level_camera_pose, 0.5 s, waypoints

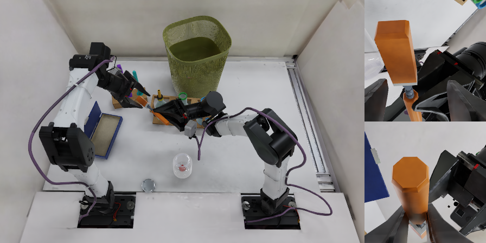R -94 699 435, -93 -12 -34, 2 -96 29, 15. L -149 690 490, 60 78 16, 57 -57 60, 46. Camera 940, -1 87 50, 100 1 0
R476675359407488466502404529015 L463673373560578516557443560046

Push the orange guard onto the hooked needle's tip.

R476675354406489467503403522000 L463677367572570500557442558046
